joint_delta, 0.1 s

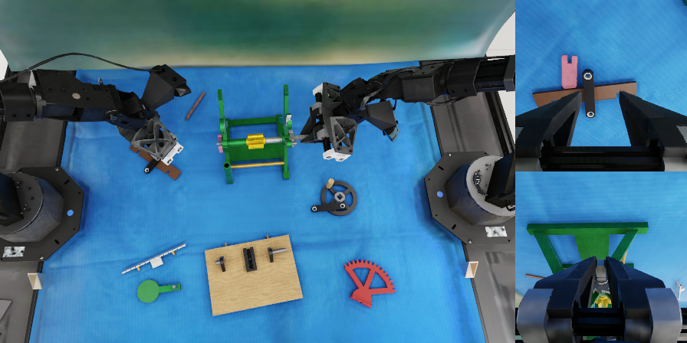R joints -28 -1 41 33 28 123, 130 -116 86, -2 48 -88, -100 -5 0, 8. L joints 24 -7 43 3 43 -25, 130 196 77, 12 -15 -98, -68 -73 2, 37. Camera -207 3 771, 36 -1 -93, -3 -100 0

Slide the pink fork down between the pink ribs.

R504503496502495500492 L504504513523512462499
